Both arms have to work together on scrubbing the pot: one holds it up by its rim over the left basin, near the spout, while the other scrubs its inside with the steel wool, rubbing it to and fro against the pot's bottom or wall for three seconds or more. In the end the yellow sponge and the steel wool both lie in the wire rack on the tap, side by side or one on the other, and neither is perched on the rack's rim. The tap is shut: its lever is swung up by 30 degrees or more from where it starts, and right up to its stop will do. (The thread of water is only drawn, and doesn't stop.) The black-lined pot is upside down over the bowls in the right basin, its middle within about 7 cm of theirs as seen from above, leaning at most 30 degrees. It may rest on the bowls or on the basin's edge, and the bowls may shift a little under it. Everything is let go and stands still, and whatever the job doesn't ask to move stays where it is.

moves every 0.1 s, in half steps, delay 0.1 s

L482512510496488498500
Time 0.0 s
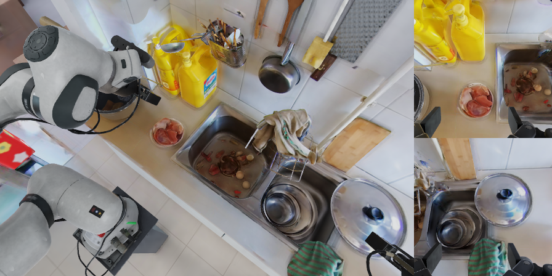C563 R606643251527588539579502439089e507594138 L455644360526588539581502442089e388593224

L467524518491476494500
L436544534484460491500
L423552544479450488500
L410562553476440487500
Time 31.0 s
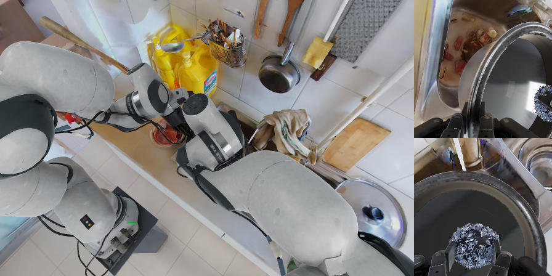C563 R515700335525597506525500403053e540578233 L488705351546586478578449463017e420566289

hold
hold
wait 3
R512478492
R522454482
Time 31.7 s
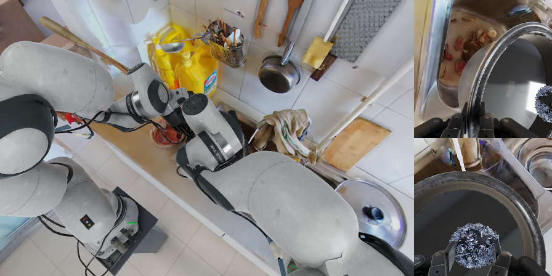C563 R515699334526596506525500403053e540578231 L488705351546586478578449463017e420566289

R540430467500490500490
R548426457500480500490
R566448452502460499490
R575468453503444498490
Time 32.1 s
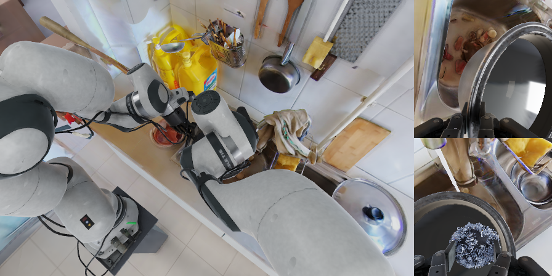C563 R524686328526596510536499407053e540571218 L488705351546586478578449463017e420566289

R579486452504438499490 L510500476503506501490
R577484456504438499490 L519500450503512501490
R584482463504440499490 L532500412503518501490
R594486467505444497490 L534500398503520498490
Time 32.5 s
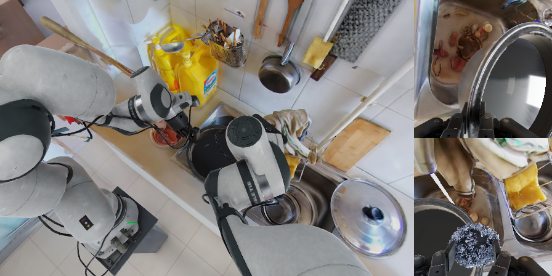C563 R541681319522595523573500432053e538566199 L491705344544586475575449458017e419566287

R602494483506460498490 L538500391505522497490
R600500494506474498490 L537500392506522498490
R593506508504484499490 L534504398504522499490
R588510512504490499490 L533508404504520499490
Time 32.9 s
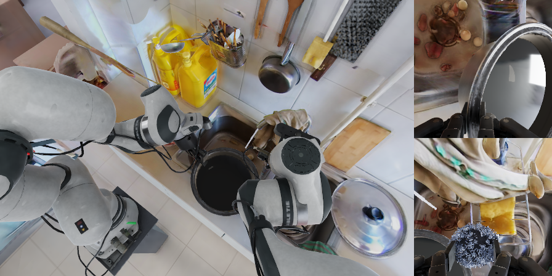C563 R562680315517594531588499453053e539566191 L498706321541586470566449444017e416566280

R557526516504494499490 L520524437504510499490
R533538519 L509534464
R508542519 L501538487
R508536519 L502534489
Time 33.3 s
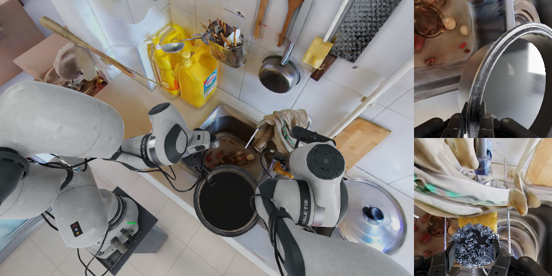C563 R573686317516593533590500456052e543566197 L502710309540586468561449439017e418566279

R505516514 L501520494
R502504506 L494514499
R501496502 L494504502
L494504502
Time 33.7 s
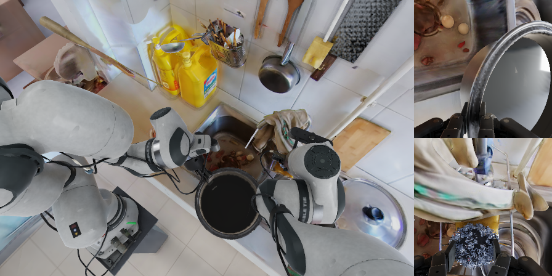C563 R573689319517593533590500456052e545567201 L503713308540586468561449439017e422566281

L494504502
L494504502
L494504502
L494502502
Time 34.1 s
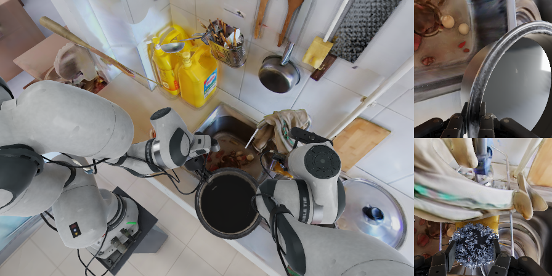C563 R573689319517593534590500456052e544566201 L503713308540586469561449439017e422566281

hold
hold
hold
hold
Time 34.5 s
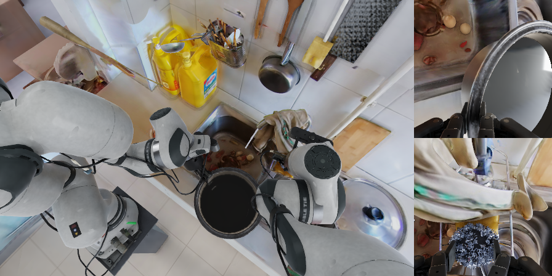C563 R573689319517593534590500456052e544566201 L502713308539586469562450439017e422566281

hold
R500500500500498500520 L500500500500502500533
R500500500500498500520 L500500500500502500533
R500500500501500502520 L500500500499502498533
R500500500500500500513 L504498499499500498523
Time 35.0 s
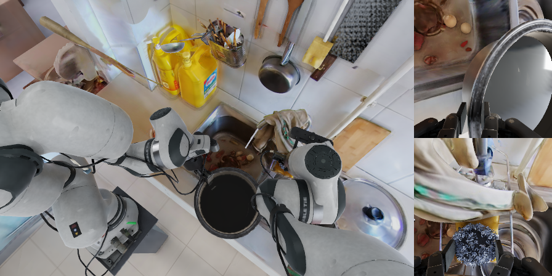C563 R573689319516593534590500457063e544566201 L502714308539587469561451438032e421566281

R500480486495500503500 L495478506494500495514
R501462470489500505500 L485458513490500490500
R508446455484494511500 L473454517482500478500
R513450449483490514500 L468468510478500472500
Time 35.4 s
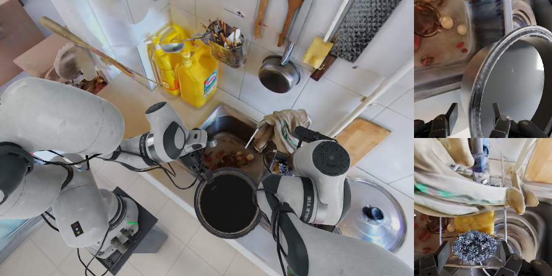C563 R574684315514595529590500457072e543566196 L500708310544583465558444441050e418566280

R537484452490476524486 L473490507474500469500
R531502471496478519486 L489496505485500481500
R544520469500472524489 L492500503486500483500
R548524467499464527486 L493498500482500478495
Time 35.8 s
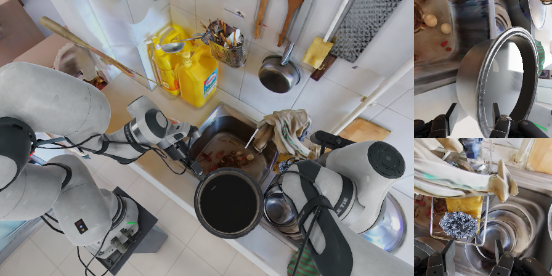C563 R580680306498597523595509470058e545566191 L496706311557568454548427451050e416566284

R545516474503472525487 L489500505486498480495
R554520477505470525489 L488504508487500482500
R522516487504476517500 L502496499492500488500
R543530495516478520487 L492502506485498481500
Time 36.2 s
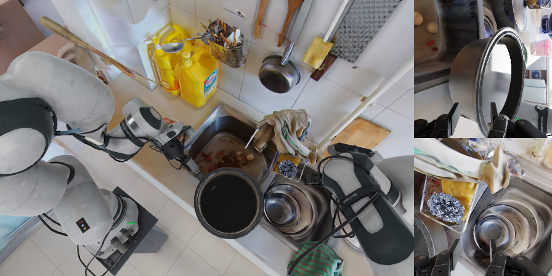C563 R588684300479595522597524490044e549566194 L494706311564557449540418458045e419566289

R529524507518484512487 L496500505491500487500
R536542509525480519489 L493502505485500481500
R532528507519482514500 L497500502492500488500
R534540525534486518489 L495502503486500480495
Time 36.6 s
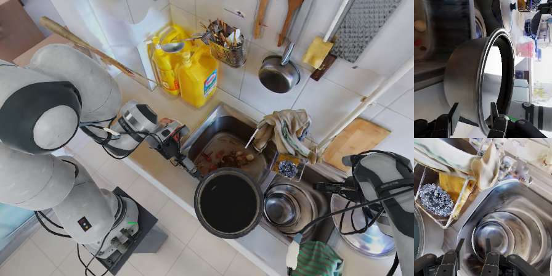C563 R596690299462588530593536509031e555568203 L492706311570544444530410467045e426569298

R520534525531492510489 L502500503492500488495
R525550536544492514492 L499502506485500481500
R521534527533492509500 L501500504492500488500
R534548542547492516489 L496502505485498481500
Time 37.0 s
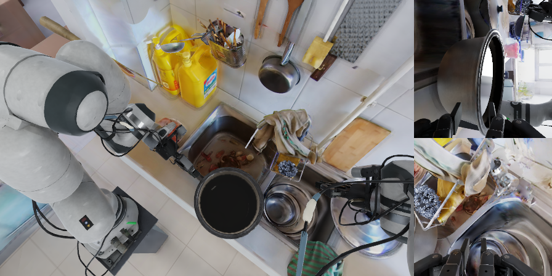C563 R601698304452574547588540526020e562573216 L492706312574532441520405475040e434573308

R539564549560486517489 L499504503481498476500
R539582563568486521482 L498506504477498470492
R531590562560486519492 L497514507478500472492
R490558573535492512492 L503502505483500475492
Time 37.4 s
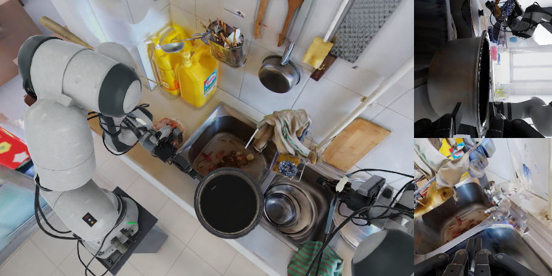C563 R607712313439543567579535550004e578588233 L491707312579510439504401489035e442584323

R469546570513498505500 L501500504486500480500
R462530551 L497500502493500490500
R472524537
R492516513
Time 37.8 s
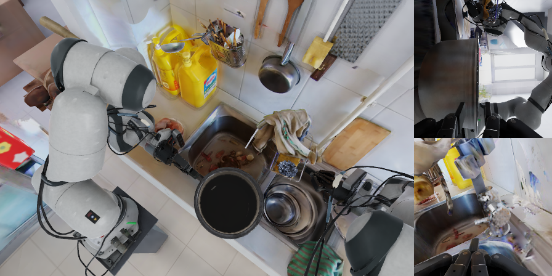C563 R601720326436532569576532556000e585601241 L491708312579496439493400497030e446594333

R502508503
R504502499
hold
hold
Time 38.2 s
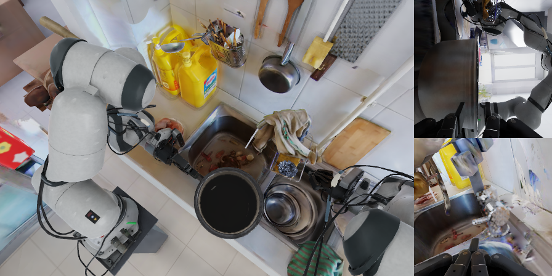C563 R601721327436532570577532555000e585602242 L491708312579496439493400497030e446594333

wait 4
R487508514 L513500491
R474514530 L526502482
R465520541 L533504477
R466520543 L528504481
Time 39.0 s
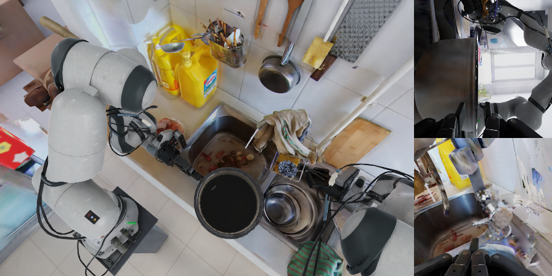C563 R597723330436532570577532556000e584602243 L494708310579496438493400497030e446593332

R479504526 L519500489
R489490515 L514498493
R499476506 L513500491502500499494
R501470504 L512500492502500499494
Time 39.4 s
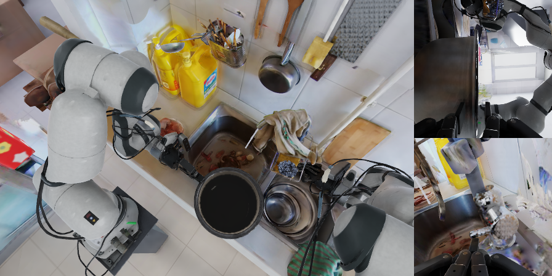C563 R593724335436532570577532556000e582603245 L497708307579497438493400497030e448593330

R503472505 L509500496502498499471
R504470509 L504500499499498498476
R509474513 L503500501499498498479
R510476515 L501500502499500498489
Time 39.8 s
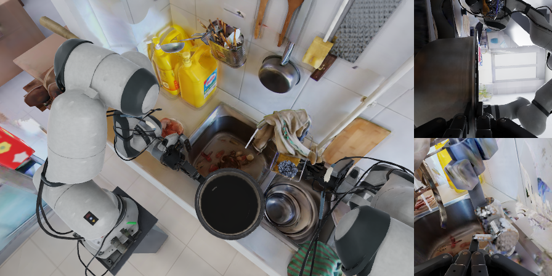C563 R594719336436532570577532555000e581600243 L499708306579497439493400497008e448592330

R507486510 L502500503500500500495
R502494503 L501500502500500500495
R501496502 L501500502500500500495
R501496502
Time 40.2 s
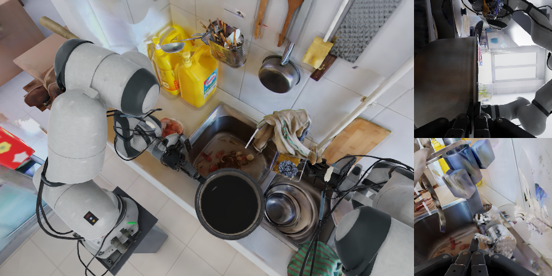C563 R595717338436533570577532555000e581600243 L499708306579497439493400497005e448592329

R501496502
R501496502
R501496502
R501496502
R501496502
R501496502
R501496502
R501496502
R501496502
R515490487 L500480500
R529484472 L500462500
R546476454 L499436498502500506495
R549476444 L497430495502500510495
R542476417496496498500 L509428482508502521495
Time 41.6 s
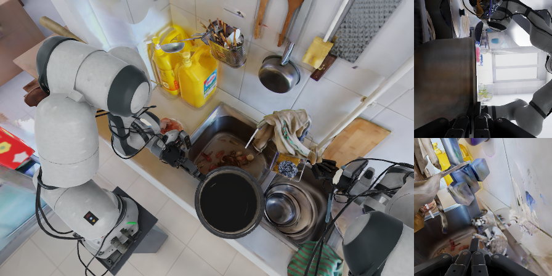C563 R602711333437531571577532555000e583597239 L499701307579500439496400496005e442584322

R546458405495496496500 L520434466511504529495
R549438398486494490514 L533430453518504543495
R539436405478492486512 L538420449518502551495
R527442420470488482524 L543426450524500559495e330484297
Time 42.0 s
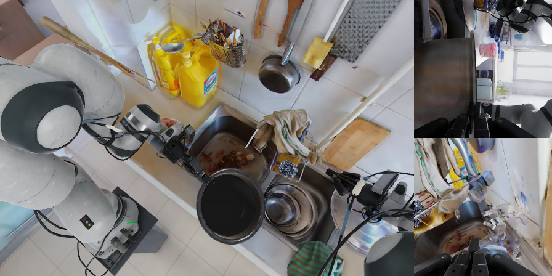C563 R614698315437537568577531555007e582588229 L503688301574524438520403486005e423569294

R525446424466488480514 L546432451526498562495e357516329
R530446421465490478527 L547448455529492563495e398530371
R530444421467490477517 L546458458528488561495e441530407
R530448421468490478527 L550466463528480561495e474522431
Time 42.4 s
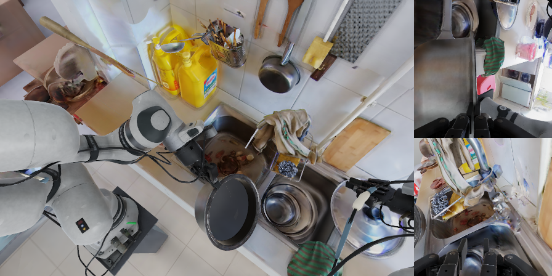C563 R620685302439556556578532554026e574578219 L510678294560558445552419473005e399568265

R530450423468490478520 L549468466527476559495
R523464442474490484517 L547476470522468556495
R515476458482492488507 L545478474519462552495
R508502480489496495506 L542484480512454545495
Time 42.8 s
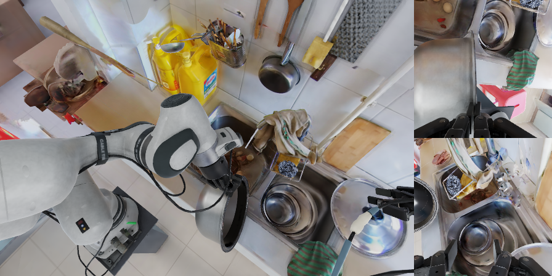C563 R626671288446575538579531552057e567572209 L520672286536588468586456476005e399571254

R504512488 L542486483506448540495
R499514496 L535488488500446532495
R501514494 L532490490499444527495
R499514496 L529494489496444522495
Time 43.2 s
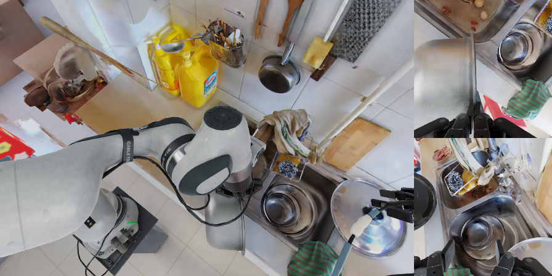C563 R627670286446576536579531552060e567572208 L528670283520596481598482512005e409571251

R499514496 L529496489495444521495
R502512499 L528498491491446516495
R502506499 L527498493492446513495
L520502494492446513495
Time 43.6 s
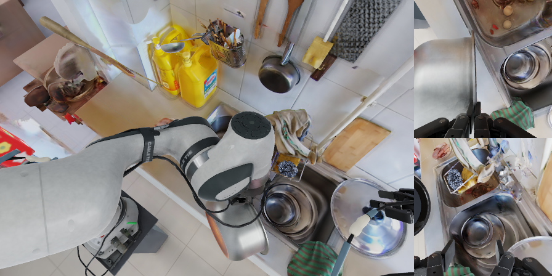C563 R627671286446577535579532552060e567572209 L534670281514598484586496552005e417570251

L519504492489448512495
L517504493488450511495
L517504496487450509495
L512506496486452507495
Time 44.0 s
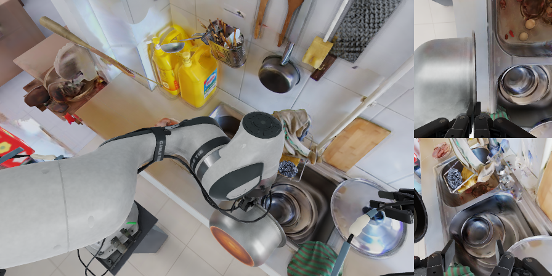C563 R627671286446577535579532552060e567572209 L537671281513598482563506578005e421570252

L512508496483454507495
L508510502480454506495
L507512503479456505495
L503514508477458502495
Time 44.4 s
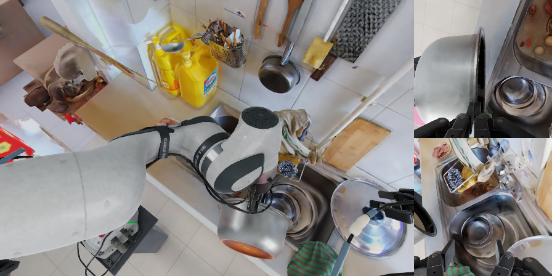C563 R627671286446577535579532552060e567572209 L539674281515596474527521594006e424570254

L498518508474458501495
L493522517471460501495
L490522524471462501495
L483526531467466498495
